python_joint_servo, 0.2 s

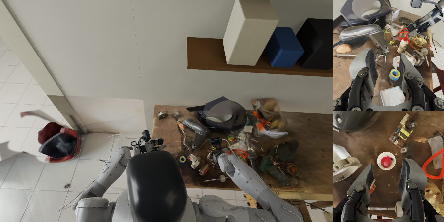R joints -47 14 28 -129 1 22 37, 375 -374 127, 57 6 -82, 14 -99 2, 40. L joints 78 -67 -56 -99 42 -35 -14, 410 -45 206, 30 -95 4, -93 -29 25, 35. Camera -89 -23 1294, 56 -3 -83, -2 -100 3
right.servo_j([-0.828, 0.240, 0.493, -2.258, 0.015, 0.381, 0.638])
right.gripper.move(0.040)
left.servo_j([1.359, -1.177, -0.979, -1.732, 0.730, -0.617, -0.242])
left.gripper.move(0.035)

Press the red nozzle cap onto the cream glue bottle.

right.servo_j([-0.779, 0.319, 0.536, -2.313, 0.069, 0.361, 0.685])
left.gripper.move(0.036)
